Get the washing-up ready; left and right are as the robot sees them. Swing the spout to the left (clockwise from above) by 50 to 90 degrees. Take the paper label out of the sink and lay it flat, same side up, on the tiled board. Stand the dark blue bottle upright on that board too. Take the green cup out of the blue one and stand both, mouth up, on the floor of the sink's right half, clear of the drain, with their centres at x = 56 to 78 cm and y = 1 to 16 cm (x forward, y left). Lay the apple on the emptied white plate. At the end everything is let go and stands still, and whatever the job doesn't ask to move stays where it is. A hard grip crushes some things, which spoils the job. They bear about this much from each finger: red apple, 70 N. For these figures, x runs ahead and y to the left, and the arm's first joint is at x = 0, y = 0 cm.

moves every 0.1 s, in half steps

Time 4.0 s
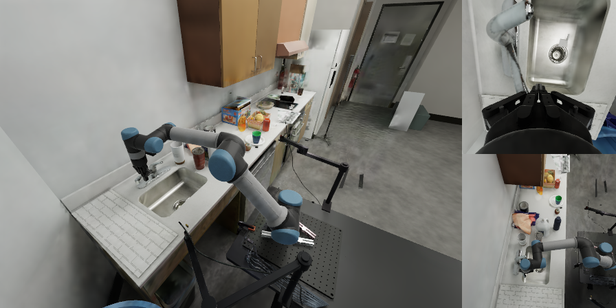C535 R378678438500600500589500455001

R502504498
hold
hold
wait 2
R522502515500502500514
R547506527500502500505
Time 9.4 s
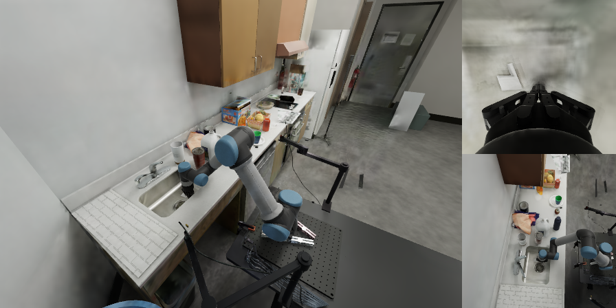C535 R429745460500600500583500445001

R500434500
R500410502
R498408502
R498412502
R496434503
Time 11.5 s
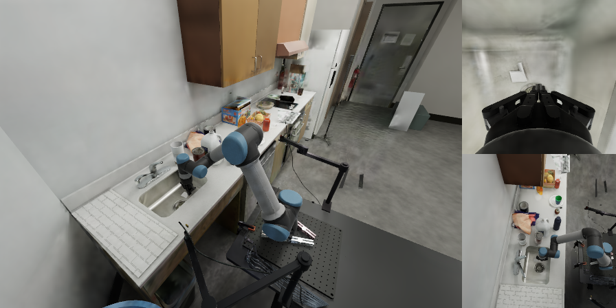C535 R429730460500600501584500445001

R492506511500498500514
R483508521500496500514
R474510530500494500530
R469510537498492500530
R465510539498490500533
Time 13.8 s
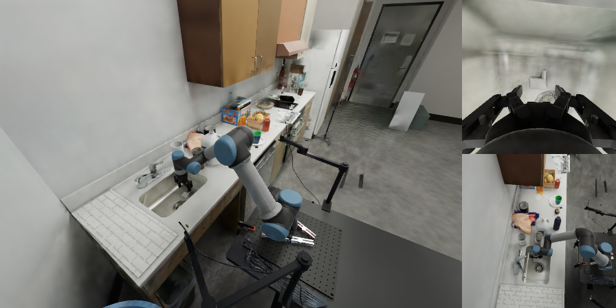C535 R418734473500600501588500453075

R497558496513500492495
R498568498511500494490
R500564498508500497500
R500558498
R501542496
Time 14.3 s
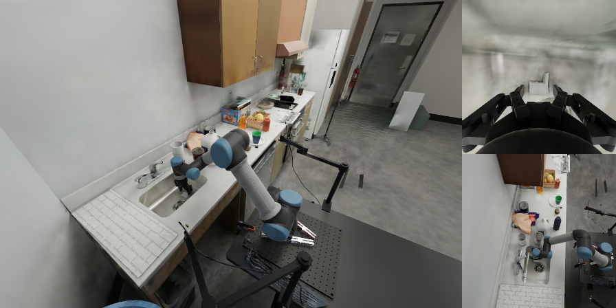C535 R418743474503600506588500453065

R501528496500500498505
R501516496500500498460
R501510494500500498460
R501504496500500498460
R501502496500500500460
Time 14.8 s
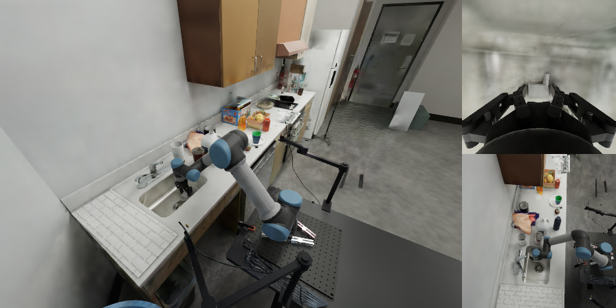C535 R418745474503600506588500453050

R499500496500500500460
R499500496500500500460
R501498496500500500460
R501498496500500500460
R499480494
R499462494
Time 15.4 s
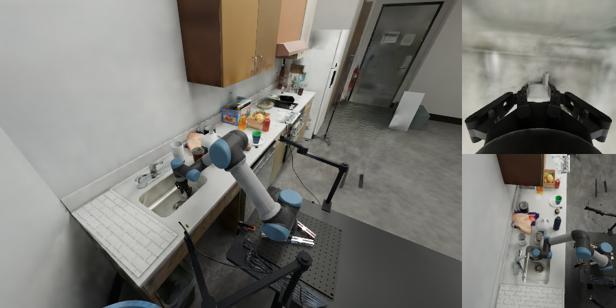C535 R418745473503600506588500453043

R499434492
R497412492
R495408495
R495412495
R495434497
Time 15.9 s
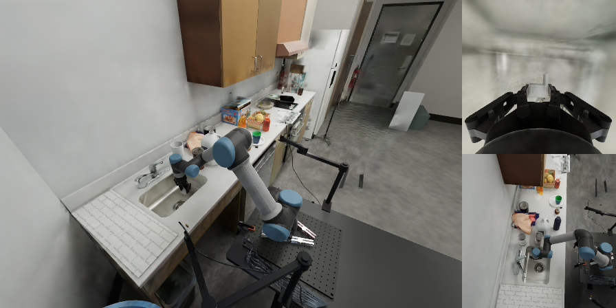C535 R418735472504600506588499453043

R496454499
R496470499
R496480501
R498486500
R498492500
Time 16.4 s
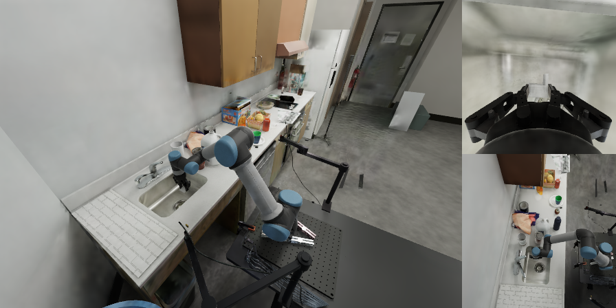C535 R418730472504600506588500453043

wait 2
R500504500
R500506500
R500506500
R500506500
R502506500
R502506500
R502506500
R502504500
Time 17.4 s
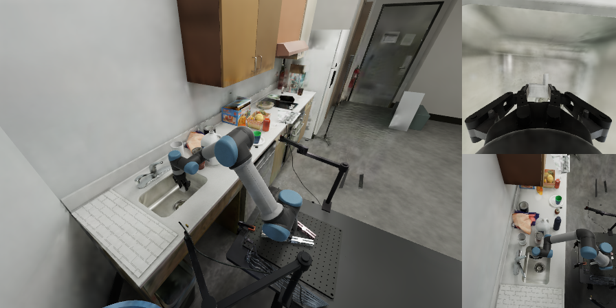C535 R417730472503600506588500453043

hold
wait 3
R502474498
R500446498
R500398498
R496354499
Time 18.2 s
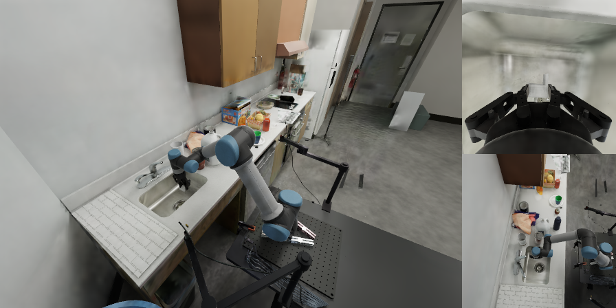C535 R418726472504600506588499453043

R495318491
R491294481
R484314434
R475342388
R469390343
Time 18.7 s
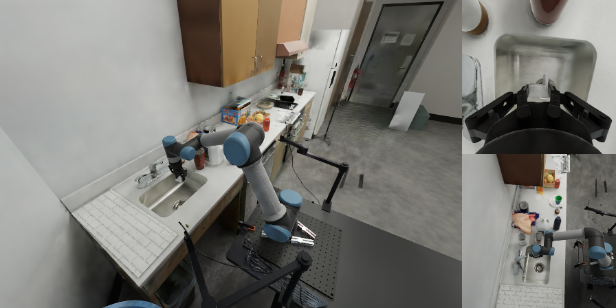C535 R417703468504600506588499453043

R464428311
R461456293
R460472284
R461482279
R461488277
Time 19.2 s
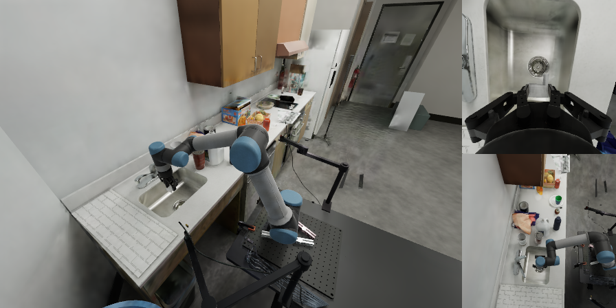C535 R411695435504600506588499453043

R461490275
R461490275
R461492275
R461494275
R461496275
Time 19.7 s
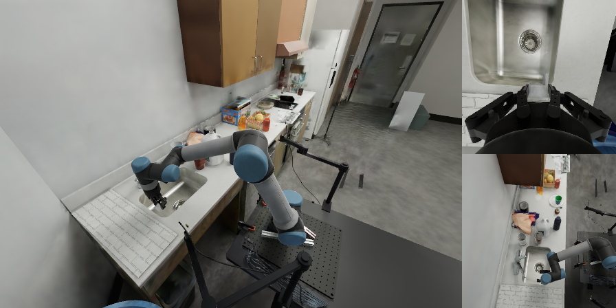C535 R405694402504600506588500453043

R461500277
R465522305
R469544335
R479554384
R487558425
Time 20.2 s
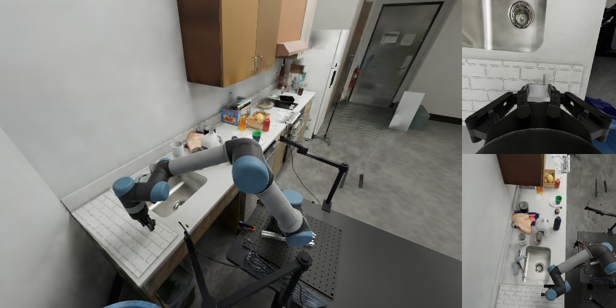C535 R400699375504600506588499453043

R492552459
R495546479
R496534488
R497522494
R497512496500500500521
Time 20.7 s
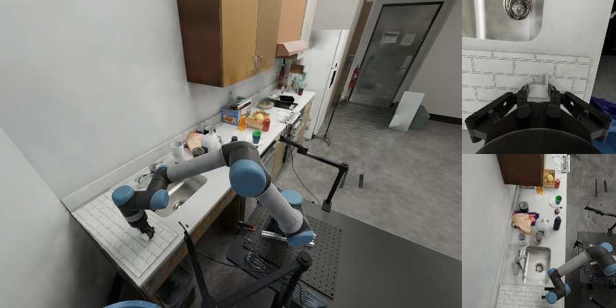C535 R400705372504600506588500453043

R497506496500500500521
R500502498500500500521
R500500498500500500521
R500500498500500500517
hold
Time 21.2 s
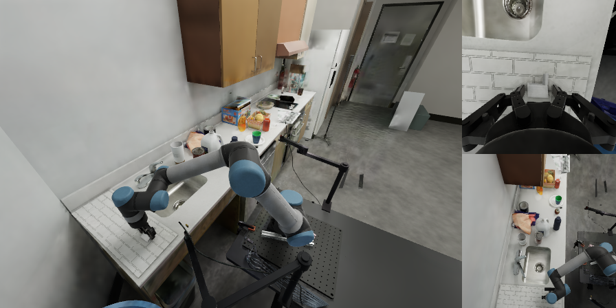C535 R400706371504600506588500453064

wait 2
R500472502
R500446502
R518412528
R538382553
R567382595498500502500
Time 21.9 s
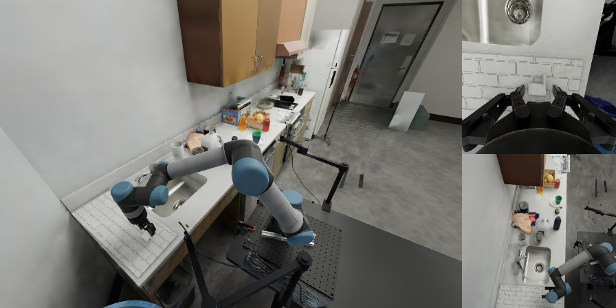C535 R401698373504600506588499453064

R590390628
R608404654
R620414668
R625420674498500502500
R629424677
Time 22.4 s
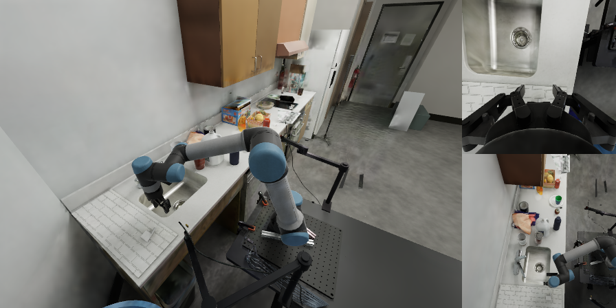C535 R416684395503600505588500453064

R629426677
R631426677496500503500
R631428677496500503505
R631428677496500503505
R631428677498500500506
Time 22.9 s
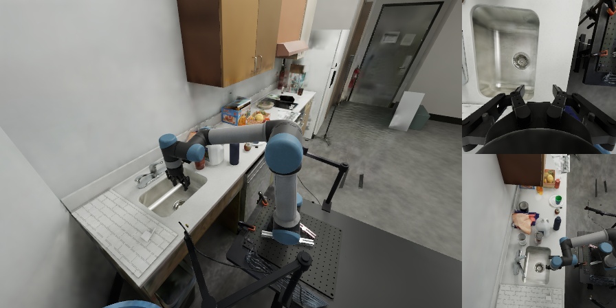C535 R435673421502600504588500453066

R631428677498500500506
R631428677
R633428676
R633428674498500502500
R633428674
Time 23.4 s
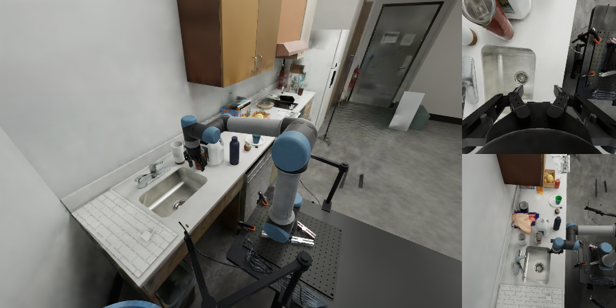C535 R454662448502600503588500453070

R633432676
R633434676498500502500
R634440678
R636446678498500500500
R636454680498502500500
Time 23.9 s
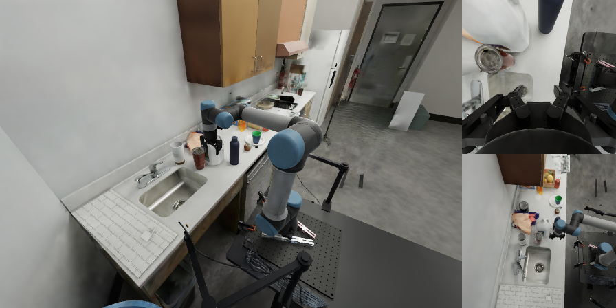C535 R471654472501600502588500453070

R636462682
R638472682498502502500
R638480684
R633490676498500502505
R628498669498500502505
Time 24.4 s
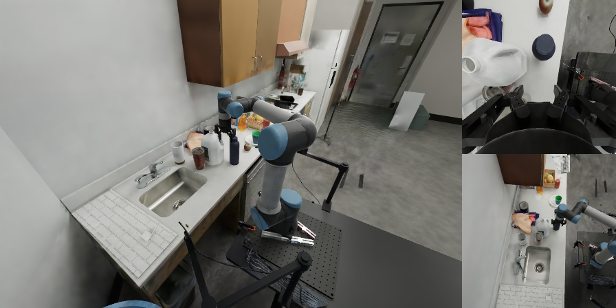C535 R492650502501600501588500453070

R608502642498500500505
R590506618498500500505
R562504580
R540502551
R524502527
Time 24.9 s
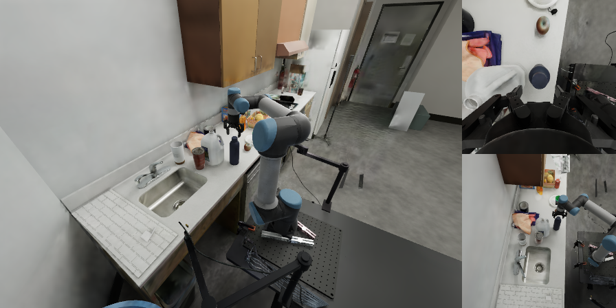C535 R504651518500600500588500453075

R514500514
R509500507
R507498503
R505498503
hold
